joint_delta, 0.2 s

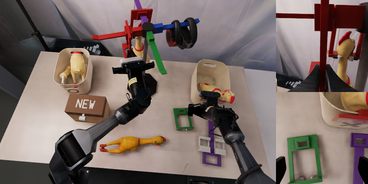R joints 3 86 -55 -2 39 6, 349 -286 165, 43 -3 -90, -3 -100 2, 99. L joints -49 116 -97 -85 -62 76, 483 66 377, 96 28 0, 28 -96 0, 8. Camera 53 10 902, 44 2 -90, 9 -100 2

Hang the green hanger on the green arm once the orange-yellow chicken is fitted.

R509518503514518491501 L500500500500500500492
